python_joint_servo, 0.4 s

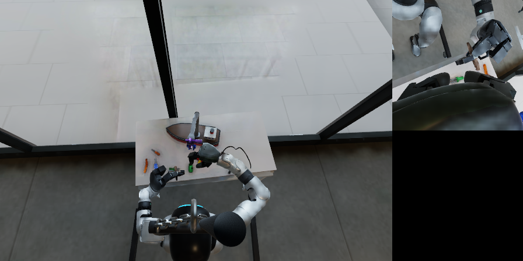R joints -53 -59 49 -3 9 -26 9, 266 -16 220, -36 58 -73, 32 81 49, 21, tips -29 71 131, -24 94 129, -57 44 58. L joints -4 19 3 13 79 -58 76, 233 74 166, 35 -93 -12, -2 -14 99, 18, tips 22 65 120, 22 86 124, 50 34 46. Camera 26 -8 1100, 42 -2 -91, -2 -100 1
right.servo_j([-0.930, -1.031, 0.848, -0.048, 0.150, -0.453, 0.160])
right.gripper.move(0.021)
right.move_thumb(-0.029, 0.071, 0.131)
right.move_index(-0.024, 0.094, 0.129)
right.move_middle(-0.057, 0.044, 0.058)
left.servo_j([-0.074, 0.340, 0.060, 0.233, 1.383, -1.014, 1.327])
left.gripper.move(0.018)
left.move_thumb(0.022, 0.065, 0.120)
left.move_index(0.022, 0.086, 0.124)
left.move_middle(0.050, 0.034, 0.046)

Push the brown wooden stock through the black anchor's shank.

right.gripper.move(0.027)
right.move_index(-0.024, 0.093, 0.128)
left.servo_j([-0.012, 0.410, 0.129, 0.098, 1.559, -0.859, 1.319])
left.gripper.move(0.000)
left.move_index(0.022, 0.087, 0.124)
